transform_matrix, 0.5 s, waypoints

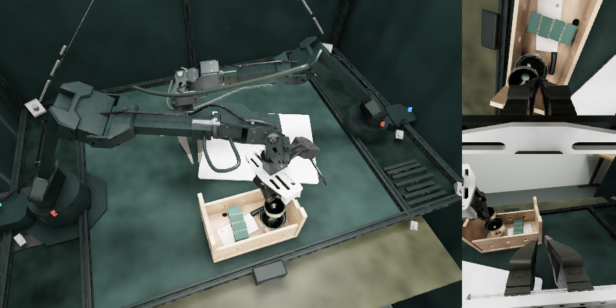R -59 106 154, -94 11 -32, 11 99 0, 13. L -194 -33 116, -15 -5 -99, 96 22 -16, 3. Camera -461 150 705, 56 -19 -81, -31 -95 1
right matrix: -0.319 0.114 -0.941 -0.059 0.037 0.994 0.107 0.106 0.947 -0.001 -0.322 0.154; gripper: 0.013
left matrix: -0.223 0.963 -0.150 -0.194 0.975 0.218 -0.047 -0.033 -0.013 -0.156 -0.988 0.116; gripper: 0.003

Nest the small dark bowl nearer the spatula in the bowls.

right matrix: -0.319 0.116 -0.941 -0.059 0.038 0.993 0.110 0.106 0.947 0.000 -0.322 0.154
left matrix: -0.223 0.963 -0.150 -0.194 0.975 0.218 -0.050 -0.035 -0.015 -0.158 -0.987 0.092; gripper: 0.000
